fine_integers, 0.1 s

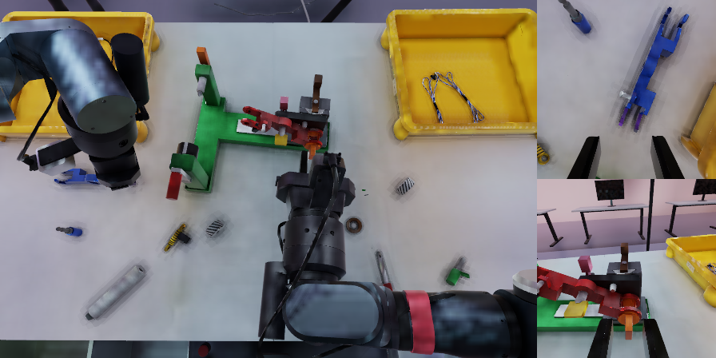R 324 -75 130, 97 -8 -24, -10 -99 -4, 24. L 318 284 79, -15 27 -95, 93 37 -4, 43. Camera 143 3 602, 29 0 -96, 1 -100 0
32360,-7473,12987,24464,-1544,19197,2410,31788,28410,7899,-16023,-23610,-2109,4309

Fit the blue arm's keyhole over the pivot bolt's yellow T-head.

32379,-7466,13005,24479,-1545,19178,2448,31803,29108,6574,-18511,-21142,-3773,4324
